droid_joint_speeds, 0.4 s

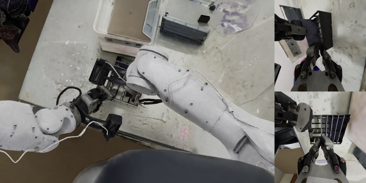R joints -29 -87 10 -64 -41 -16 70, 391 81 80, 3 21 -98, 98 -18 -1, 1. L joints 15 -48 48 -97 95 28 -22, 364 147 58, 59 -52 -62, -57 27 -77, 0. Camera 182 29 1099, 19 3 -98, 14 -99 0

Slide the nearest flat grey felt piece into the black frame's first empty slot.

[-0.01, -0.03, -0.04, 0.09, -0.02, -0.02, -0.08, 1.00, 0.00, 0.00, 0.00, 0.00, 0.00, 0.00, 0.00, 1.00]
